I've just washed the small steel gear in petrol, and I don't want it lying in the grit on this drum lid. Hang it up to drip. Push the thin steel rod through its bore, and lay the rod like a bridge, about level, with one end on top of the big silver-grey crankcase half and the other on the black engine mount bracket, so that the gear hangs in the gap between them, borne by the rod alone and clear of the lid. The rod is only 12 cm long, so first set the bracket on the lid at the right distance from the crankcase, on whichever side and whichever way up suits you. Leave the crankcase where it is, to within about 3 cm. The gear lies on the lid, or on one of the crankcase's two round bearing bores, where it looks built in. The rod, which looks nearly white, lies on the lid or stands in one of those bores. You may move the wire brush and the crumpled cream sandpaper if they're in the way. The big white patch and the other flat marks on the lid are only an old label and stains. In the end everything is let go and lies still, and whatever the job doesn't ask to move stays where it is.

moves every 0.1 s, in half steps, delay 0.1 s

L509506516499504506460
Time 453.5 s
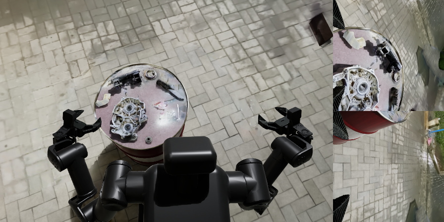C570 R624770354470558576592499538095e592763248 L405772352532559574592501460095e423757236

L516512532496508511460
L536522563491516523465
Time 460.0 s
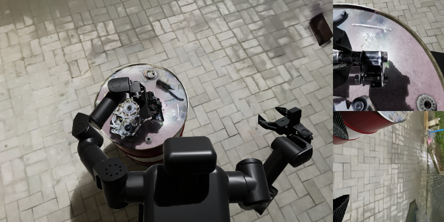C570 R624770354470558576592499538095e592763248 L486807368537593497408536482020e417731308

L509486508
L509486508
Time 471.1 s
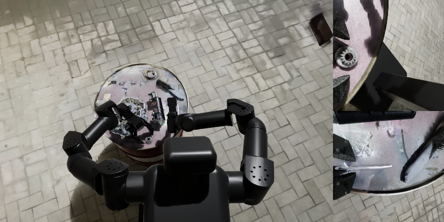C570 R516820360516590542598483501022e583725323 L473821324547574453430499429065e406736290

R503506497
R503506497
R503506497500500500478 L500500500500500500460
R503506497500500500478 L500500500500500500460
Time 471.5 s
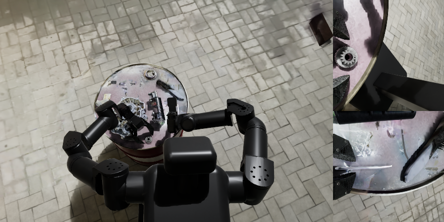C570 R516820360515589542599483501015e583725323 L473821324547574453430499429058e406736290

R503506495498500500485 L500500500500500500460
R503506495 L500500500500500500461
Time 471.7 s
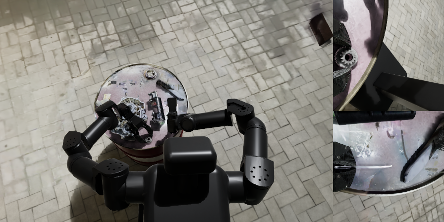C570 R516820360515589542599483501004e583725323 L473821324547574453430500429041e406736290

R503506495 L500500500500500500460
R503506495 L500500500500500500460
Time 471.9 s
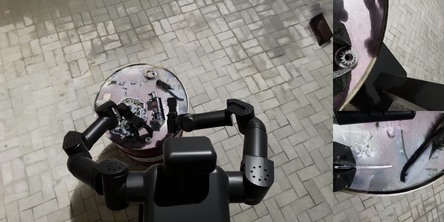C570 R516820360515589542599483501004e583725323 L473821324547574453430499429041e406736290

R505486495 L500480500
R505468497 L500460500
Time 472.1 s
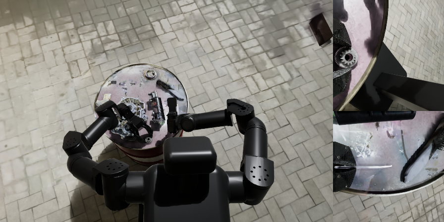C570 R517819359516590541598482501004e584725323 L473819324547574452430499429041e404735290

R496442501500486502497 L503442513488490497490
R487428503501470506497 L506434528477478495490
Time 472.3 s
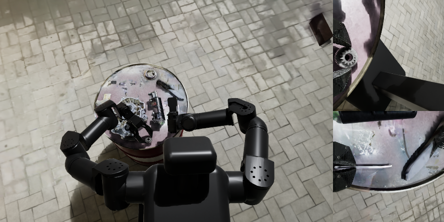C570 R516815358514590541598482505004e586722324 L473815324549572451432496427041e404734290

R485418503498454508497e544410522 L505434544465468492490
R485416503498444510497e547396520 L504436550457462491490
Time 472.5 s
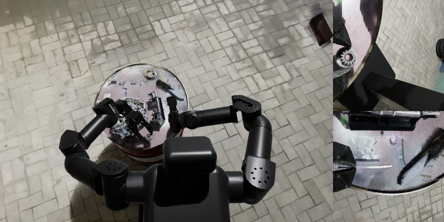C570 R514809356504592540597486522004e590715325 L474808327557563447440488421040e404734291

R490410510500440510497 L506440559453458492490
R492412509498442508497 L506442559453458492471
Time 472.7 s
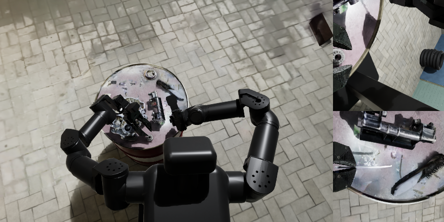C570 R512801356491592538589490544004e595705327 L475802332567552446452474416009e406734293

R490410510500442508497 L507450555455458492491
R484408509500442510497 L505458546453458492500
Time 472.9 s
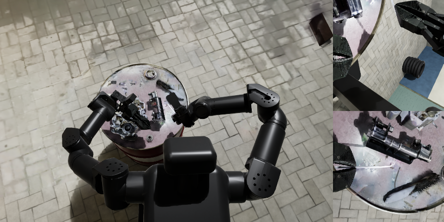C570 R511793355481592533578494563004e598696327 L476797338576540449465461415000e407734295

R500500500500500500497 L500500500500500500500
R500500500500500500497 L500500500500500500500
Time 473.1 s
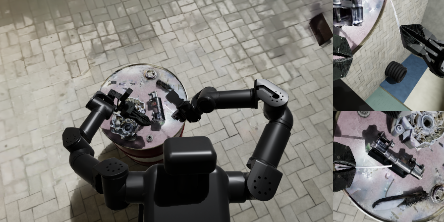C570 R510788358479591535576493565004e599693326 L475796339578538451468457415000e407734295

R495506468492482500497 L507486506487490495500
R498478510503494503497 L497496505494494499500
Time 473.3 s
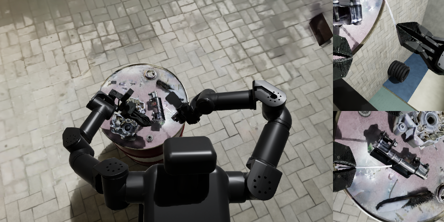C570 R510790353476593529570496571004e599693326 L476795339581534452470453417000e407734295

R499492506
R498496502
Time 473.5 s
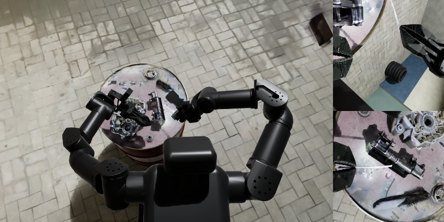C570 R510790354476593529571496571004e600693326 L476795339581534452470453417000e408734295

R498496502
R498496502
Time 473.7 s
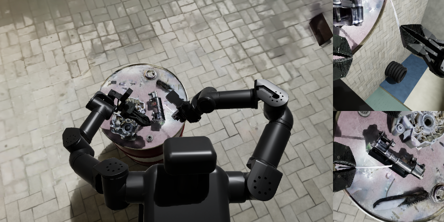C570 R510789354476592529570496571004e600692326 L476795339581534452470453417000e407734295

R498496502 L497504497507504504540
L495512493514508509540
L491522486527512516540
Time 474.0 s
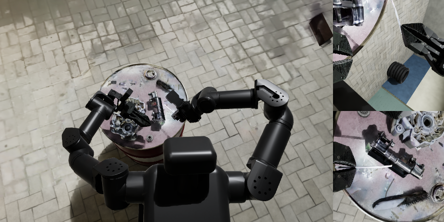C570 R510789354475592529570496571004e600692326 L475797339577542452470459414031e405733294

L488530481537518520540
L485532476539520521529
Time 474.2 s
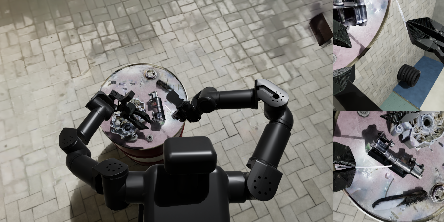C570 R510789354475592529570496571004e600692326 L474800338572552454468466412048e403731292

L487534475541522521518
L487534475540522523507
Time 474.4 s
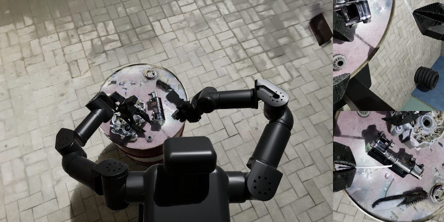C570 R510789354475592529570496571004e600692326 L472804336564564458463477410064e400729290

L489532473540520523500
L491530474539520521500
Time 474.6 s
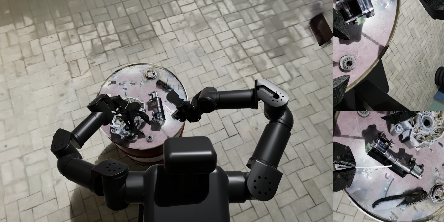C570 R510789354475592529570496571004e600692326 L471807334555576465459488410066e397726287

L493530474537520520500
L505538475522514513500
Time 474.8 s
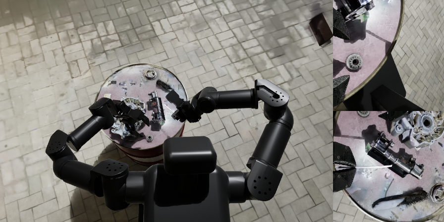C570 R510789354475592529570496571004e600692326 L469811333546584473453497412066e394724284

L515544470509508506500
L517542479
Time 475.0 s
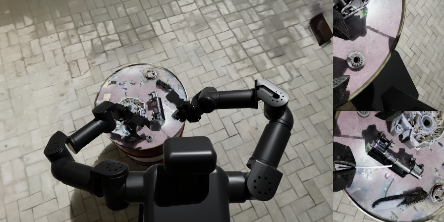C570 R510789354475592529570496571004e600692326 L470815330543587475450500413066e394724283

L518534483
L514528491
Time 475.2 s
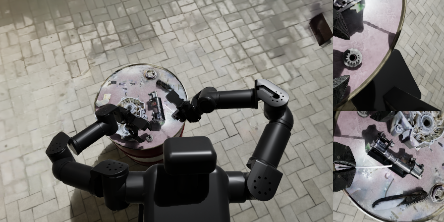C570 R510789354475592529570496571004e600692326 L472818329543587475450500413066e395726283

L510526490
L507516495
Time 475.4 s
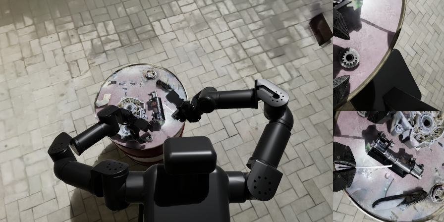C570 R510789354475592529570496571004e600692326 L474821328543587475450500413066e396727283

L503506497
hold
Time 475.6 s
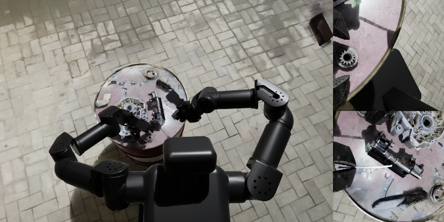C570 R510789354475592529570496571004e600692326 L474821327543587475450499413066e396728284

hold
L498508500500498500492
L498514502500498500492
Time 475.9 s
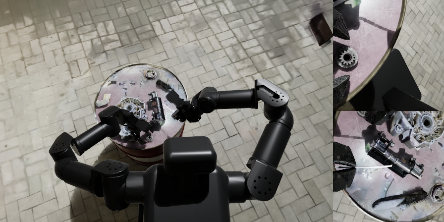C570 R510789354475592529570496571004e600692326 L474822328543587475450500413065e396728283

L498510500500500500460
L500504500500500500460
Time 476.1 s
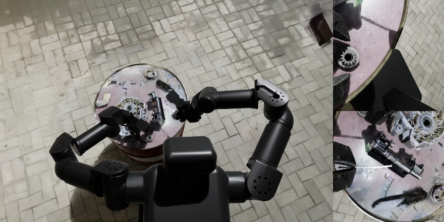C570 R510789354475592529570496571004e600692326 L474822328543586475450500413052e396728283

L498500500502500500460
L498502502502500500460
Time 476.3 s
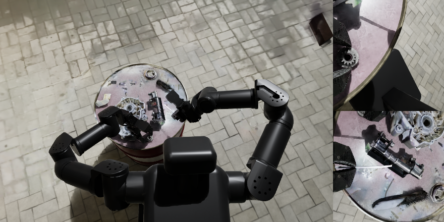C570 R510789354475592529570496571004e600692326 L474822327544586475450500413041e396728283

L498502502500498500460
L498504500500498502460
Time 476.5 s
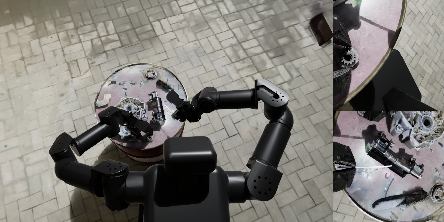C570 R510789354475592529570496571004e600692326 L474822327544586475450500413041e396728283

hold
hold
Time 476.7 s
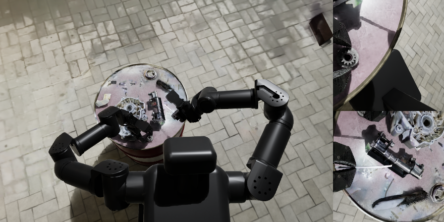C570 R510789354475592529570496571004e600692326 L474822328543587475451500413041e396728283

hold
hold
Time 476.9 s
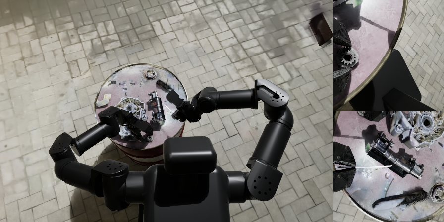C570 R510789354475592529570496572004e600692326 L473821327543587475451499413041e396727283

hold
R498490500500492500497 L498480500
R496478501500482502497 L498460502
R492452507499470504497 L505444515485490493490
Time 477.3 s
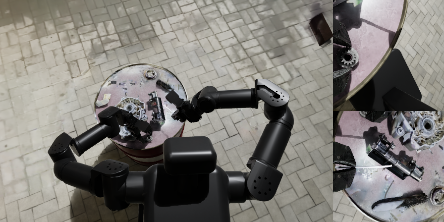C570 R509787353473592527565497576003e600690326 L473819327543587475451498413041e395726283

R494436509501460506497 L507440532472478488490
R492438517503464507497 L504448550462466488490
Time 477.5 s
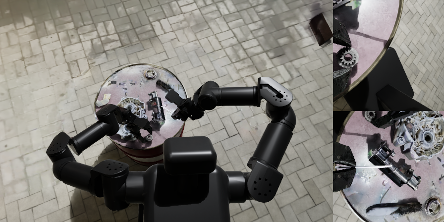C570 R508781353467592521553500585003e601686325 L474813328548582468458490410041e396726284

R493450515501472504497 L507450555456462485490
R483472515502486502497 L508452557454460484490
